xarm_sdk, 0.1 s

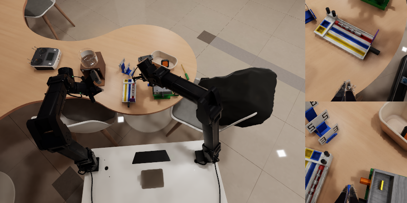R 441 -10 163, 68 14 -72, 18 -98 -2, 2. L 351 240 167, 30 -65 -70, -91 -42 0, 0. Camera -139 -7 927, 47 -2 -88, -7 -100 -1
right.set_servo_cartesian([440.8, -9.8, 162.8, -178.5, -44.0, 9.2])
right.set_gripper_position(21)
left.set_servo_cartesian([350.7, 239.7, 166.8, -179.9, -45.4, -65.3])
left.set_gripper_position(0)

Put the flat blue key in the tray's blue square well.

right.set_servo_cartesian([452.0, 20.3, 155.8, -179.8, -43.8, 17.9])
right.set_gripper_position(0)
left.set_servo_cartesian([350.8, 239.7, 166.8, -179.8, -45.4, -65.3])
left.set_gripper_position(4)
